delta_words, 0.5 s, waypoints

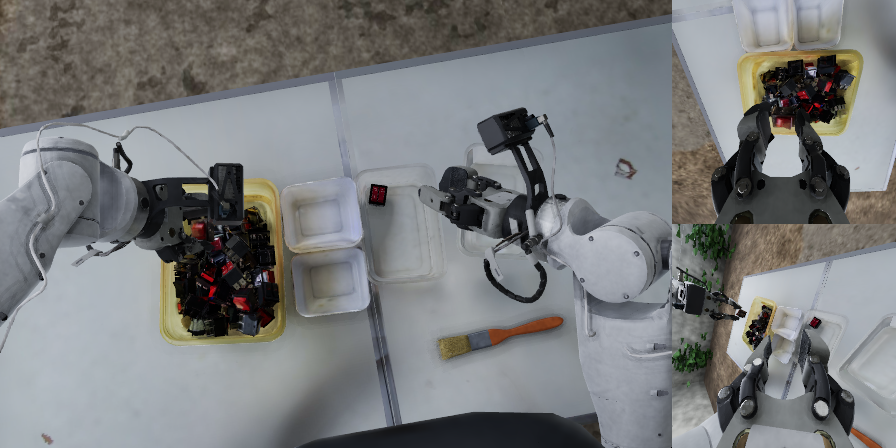R 123 866 242, -73 52 44, 68 61 40, 38. L -174 925 205, 43 90 5, 6 3 -100, 30. Camera 1078, 0 97 22, 100 0 0

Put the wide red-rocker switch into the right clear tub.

R left 52 down 32 near 35 tipnear 18 ccw 9 tipleft 25 close 1 L right 72 up 21 tipaway 3 ccw 3 tipright 32 close 15
